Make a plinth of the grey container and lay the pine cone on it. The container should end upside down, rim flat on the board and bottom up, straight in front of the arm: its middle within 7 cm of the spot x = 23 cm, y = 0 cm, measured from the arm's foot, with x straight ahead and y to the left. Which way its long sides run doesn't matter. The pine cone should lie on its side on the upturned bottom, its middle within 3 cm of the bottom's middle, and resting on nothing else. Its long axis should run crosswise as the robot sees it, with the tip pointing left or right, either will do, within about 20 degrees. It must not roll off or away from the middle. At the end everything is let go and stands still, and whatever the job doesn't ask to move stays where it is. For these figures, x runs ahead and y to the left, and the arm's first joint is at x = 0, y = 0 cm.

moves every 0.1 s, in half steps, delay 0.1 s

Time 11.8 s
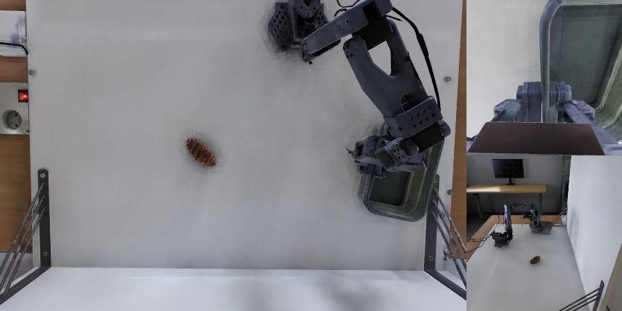C594 R562646237510596475596484479007

R496502502502500500495
R496502502
R498502502
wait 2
R496472494492486500495
R494442488482470502495
R486422466460452504495
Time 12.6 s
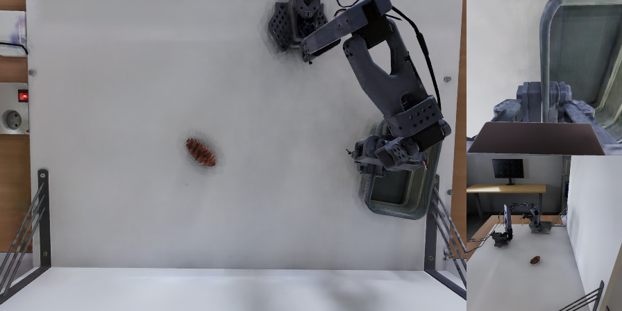C594 R561645238509597476598487487007

R480410436436442504495
R470416420424448510495
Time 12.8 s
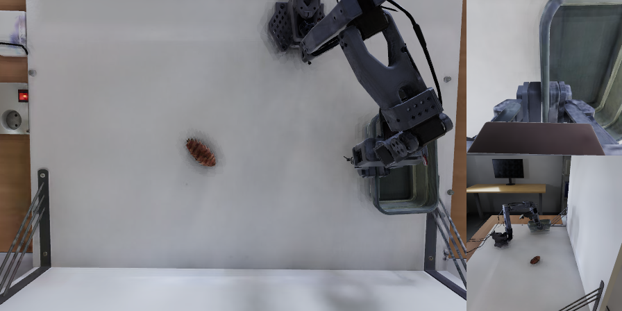C594 R559639235513593466599490511007

R464434420424456520495
R454446424424462530495
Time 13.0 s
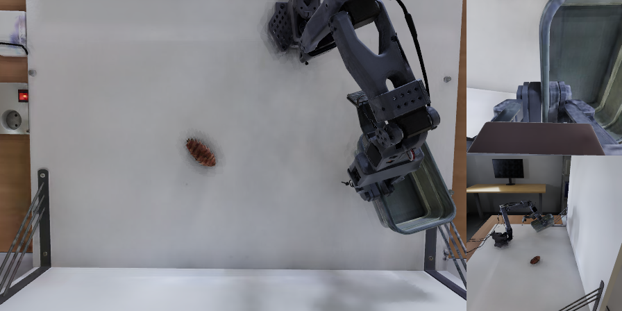C594 R557632226518582446595501533007

R448452428424470538495
R442452438426478544495
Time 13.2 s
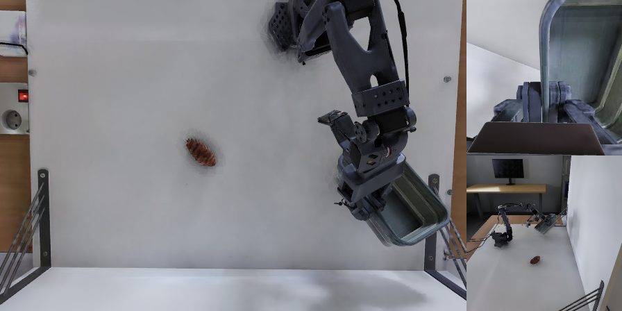C594 R552629219518569429587523544007

R438456450430484552495
R434464466434492556495
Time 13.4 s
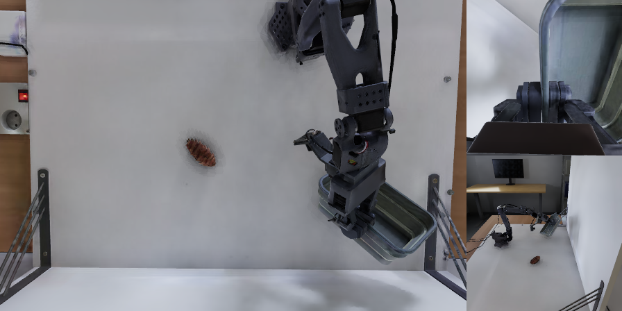C594 R547625213515551415576549543007

R432472480440498558495
R438476496448502560495
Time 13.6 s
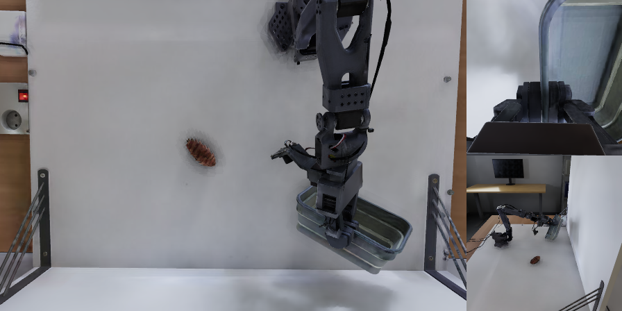C594 R540624210509534406560573532007

R442478506452506562495
R450486514460508558495
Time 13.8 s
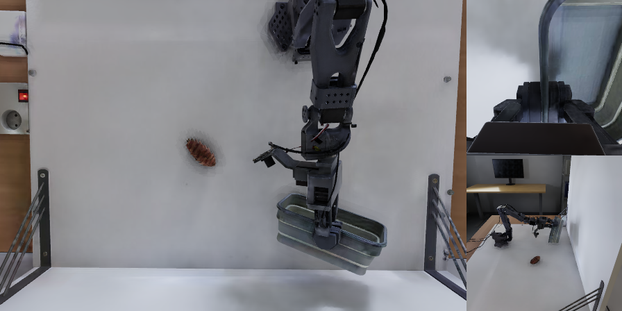C594 R534622210503518402541589517007

R458490518466510552495
R472500516478508544495
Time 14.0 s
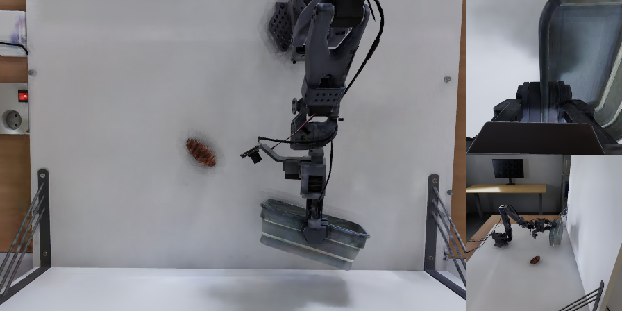C594 R530622212499505400521598505007

R480506514484508540495
R490514508490504522495
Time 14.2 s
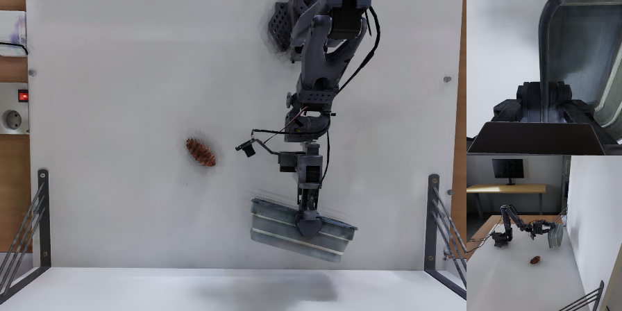C594 R527623214496499400505600499007

R494518500494502504495
R498516496
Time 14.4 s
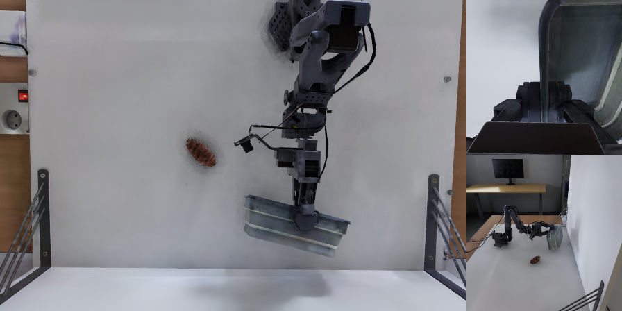C594 R527626215495498400499600498007

R498512496
R498508494494500500495
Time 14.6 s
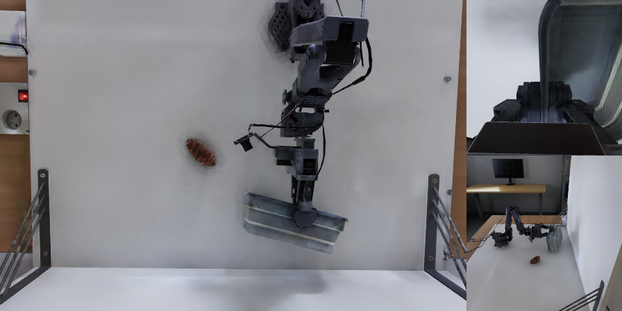C594 R527628216495496400499600496007

R498514494
R498508494
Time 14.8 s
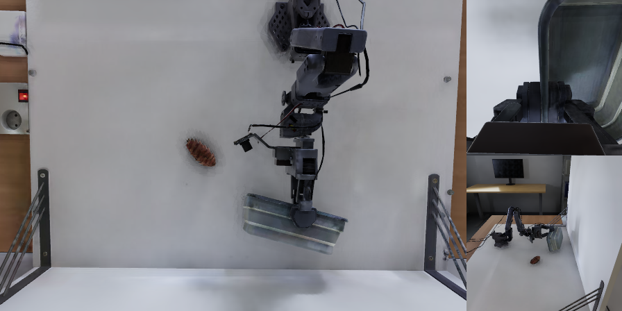C594 R527628215496493400499600493007

R498506496
R498504496
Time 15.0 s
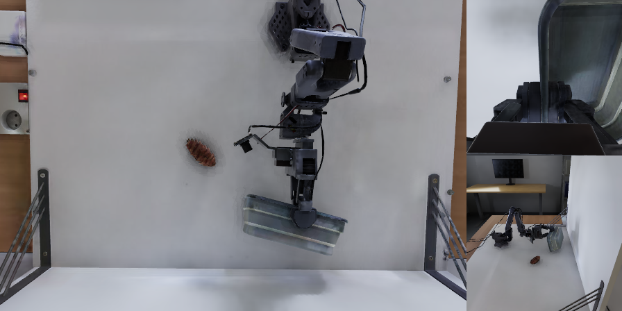C594 R527628215496491400498600491007

R498504496
R498504498
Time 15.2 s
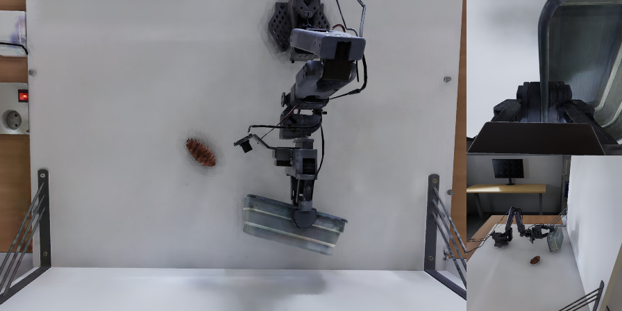C594 R527628215496491400498600491007

R498504496
R498504498
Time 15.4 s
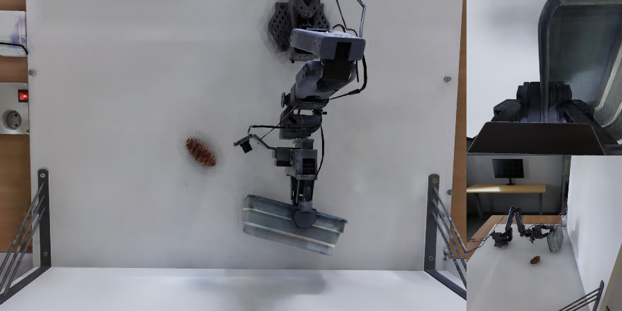C594 R527628215496491400498600491007

hold
hold
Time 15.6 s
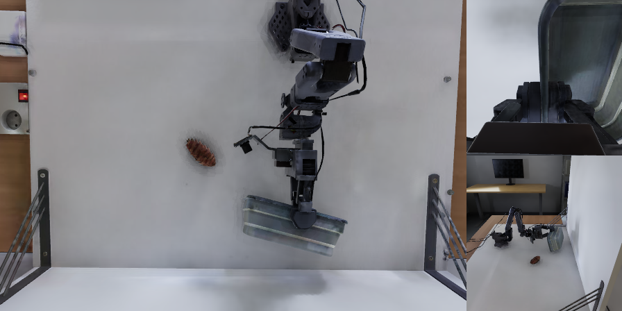C594 R527628215496491401498600491007

R502510510512500498514
R506518522522498494500
R508514532524498494511
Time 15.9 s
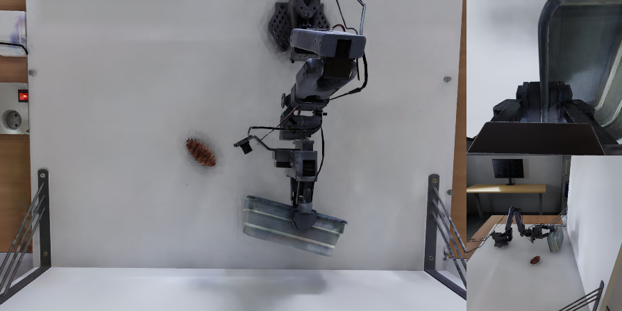C594 R527628215496495400499600495010

R510512536526498494506
R512514538526498492510
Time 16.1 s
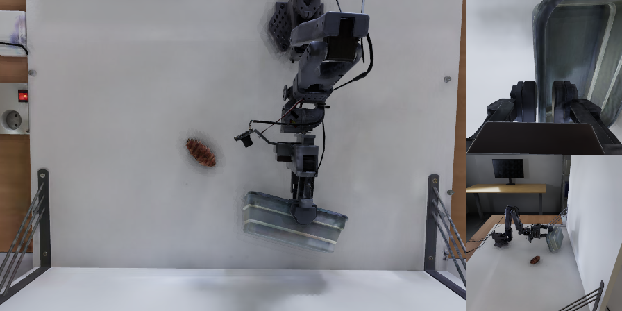C594 R527630218496504400501600504018

R514516542526498492509
R514516544528498492514
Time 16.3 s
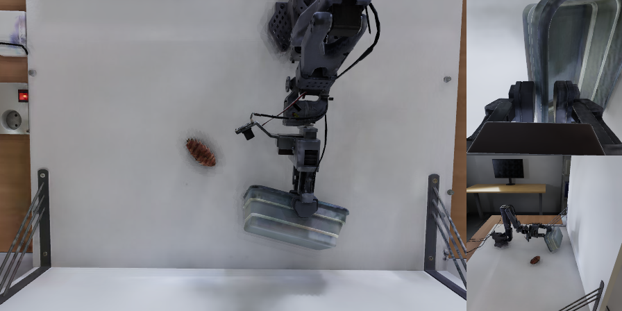C594 R528631221496513401504599513022

R512514542526498492511
R514510542524498492514
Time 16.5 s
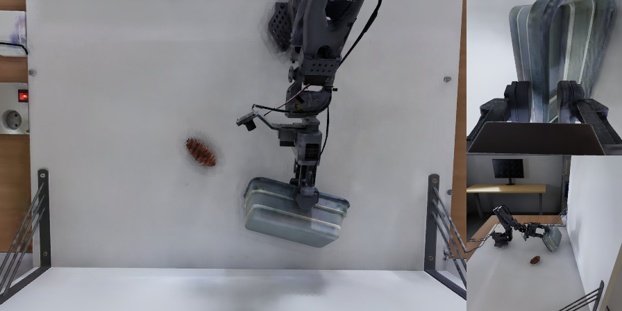C594 R528633225496524403507597524029

R516506542526498492510
R508486518508498496516
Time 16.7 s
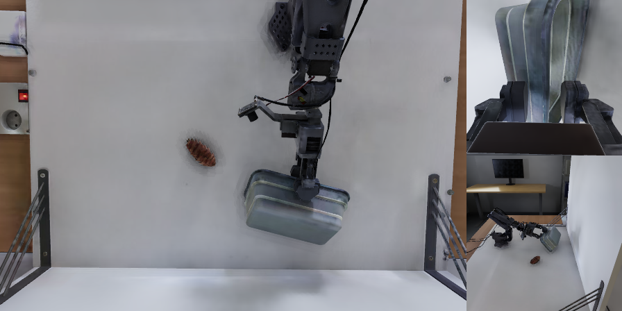C594 R529636230497537407510593536036

R502464490488498502513
R502462478488500502529
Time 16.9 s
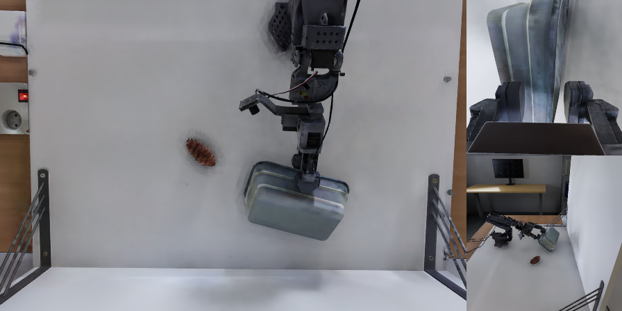C594 R530637232498543410511590542044

R500462472490500500525
R500470466494500500538
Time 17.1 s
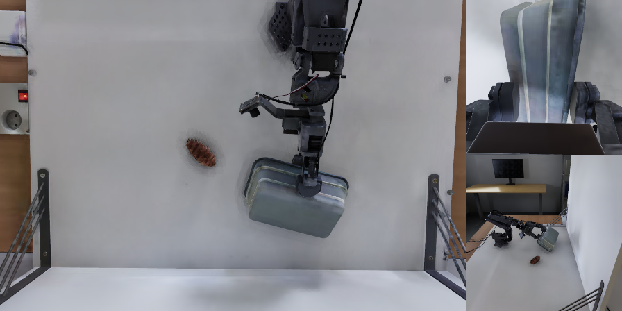C594 R530635231498542409511590542057

R498484464500502500529
R500504478506502498522
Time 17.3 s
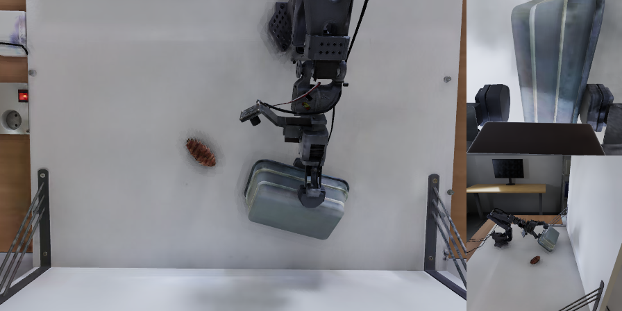C594 R530633227498543410511590542075

R502516490508500498512
R502522498510500498506
